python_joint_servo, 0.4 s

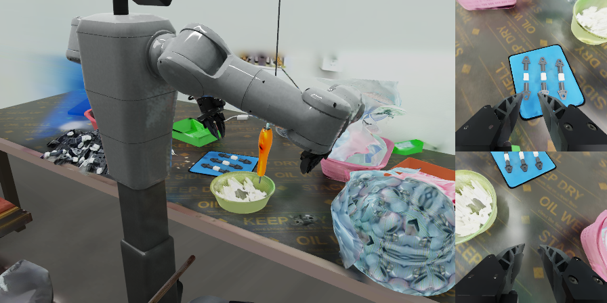R joints -53 -26 42 -90 8 19 70, 406 -283 91, 6 37 -93, 99 -14 0, 30. L joints 20 -40 -1 -87 -30 30 -52, 443 126 91, 5 -44 -90, -99 -11 0, 28. Camera -570 -789 626, 69 60 -40, 65 -76 0
right.servo_j([-0.921, -0.460, 0.736, -1.565, 0.139, 0.337, 1.229])
right.gripper.move(0.030)
left.servo_j([0.348, -0.691, -0.021, -1.519, -0.517, 0.516, -0.904])
left.gripper.move(0.028)

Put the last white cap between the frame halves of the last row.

left.servo_j([0.317, -0.482, -0.062, -1.624, -0.540, 0.429, -1.002])
